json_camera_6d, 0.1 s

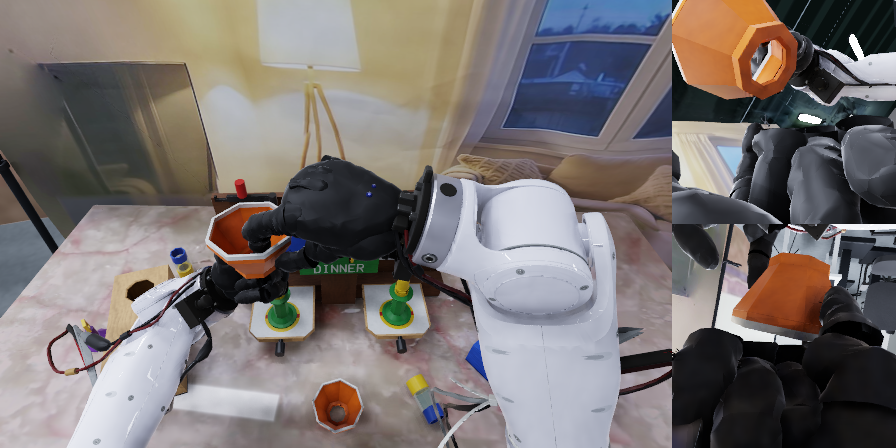R -68 34 357, -69 69 21, 68 72 -14, 0, tips -4 -144 172, -6 -157 174, -18 -134 104, -4 -136 98, 14 -135 95. L -94 14 434, 3 -70 -71, 100 -4 8, 62, tips -14 111 201, -7 193 190, 1 131 108, 14 131 99, 30 132 94. Camera 723, 0 -71 -70
{"right": {"position": [-0.068, 0.034, 0.357], "rotation": [0.252, -0.049, 0.967, 0.679, 0.721, -0.140], "gripper": 0.000, "thumb": [-0.004, -0.144, 0.172], "index": [-0.006, -0.157, 0.174], "middle": [-0.018, -0.134, 0.104], "ring": [-0.004, -0.136, 0.098], "little": [0.014, -0.135, 0.095]}, "left": {"position": [-0.094, 0.014, 0.434], "rotation": [0.083, 0.712, -0.697, 0.996, -0.039, 0.079], "gripper": 0.062, "thumb": [-0.014, 0.111, 0.201], "index": [-0.007, 0.193, 0.190], "middle": [0.001, 0.131, 0.108], "ring": [0.014, 0.131, 0.099], "little": [0.030, 0.132, 0.094]}}

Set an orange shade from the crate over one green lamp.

{"right": {"position": [-0.068, 0.034, 0.357], "rotation": [0.252, -0.051, 0.966, 0.678, 0.721, -0.139], "gripper": 0.000, "thumb": [-0.005, -0.143, 0.173], "index": [-0.006, -0.158, 0.174], "middle": [-0.018, -0.134, 0.104], "ring": [-0.004, -0.136, 0.098], "little": [0.014, -0.135, 0.095]}, "left": {"position": [-0.130, 0.005, 0.444], "rotation": [0.160, 0.721, -0.674, 0.980, -0.034, 0.196], "gripper": 0.064, "thumb": [-0.014, 0.111, 0.201], "index": [-0.007, 0.193, 0.190], "middle": [0.001, 0.131, 0.108], "ring": [0.014, 0.131, 0.099], "little": [0.030, 0.132, 0.094]}}
